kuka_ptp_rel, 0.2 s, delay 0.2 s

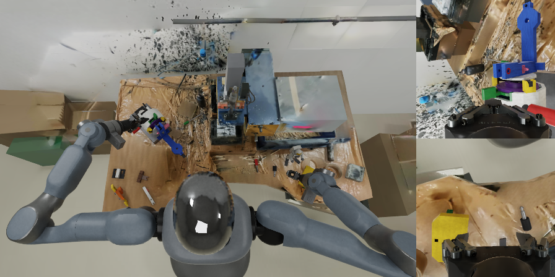R joints -14 -27 -59 129 -59 21 -21, 231 -449 79, 31 0 -95, 38 92 13, 83. L joints -45 2 79 -112 9 -26 35, 485 286 255, 54 -51 -67, -42 52 -74, 0. Camera -16 -15 1283, 36 1 -93, -1 -100 -1

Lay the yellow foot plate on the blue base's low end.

R: PTP_REL {A1 -2.04, A2 -0.78, A3 1.63, A4 -0.04, A5 1.59, A6 -0.54, A7 -1.10}
R: GRIP(83.8)
